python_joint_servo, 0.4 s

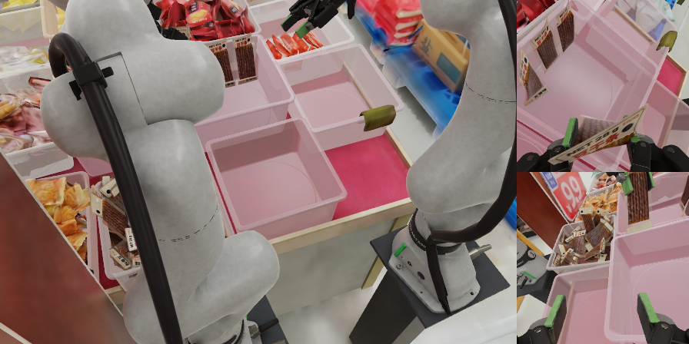R joints -7 15 -6 -108 57 83 -103, 534 -154 398, -20 89 -41, 92 3 -39, 76. L joints 6 12 -7 -107 -46 113 74, 607 104 373, 1 -68 -73, -79 -45 41, 52. Camera -283 304 1113, 53 -24 -82, -41 -91 0
right.servo_j([-0.127, 0.258, -0.103, -1.878, 1.002, 1.440, -1.801])
right.gripper.move(0.076)
left.servo_j([0.100, 0.211, -0.128, -1.866, -0.795, 1.967, 1.291])
left.gripper.move(0.052)

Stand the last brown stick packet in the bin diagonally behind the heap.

right.servo_j([-0.151, 0.307, -0.113, -1.846, 0.975, 1.404, -1.869])
left.servo_j([0.099, 0.313, -0.064, -1.699, -0.636, 1.973, 1.043])
left.gripper.move(0.014)
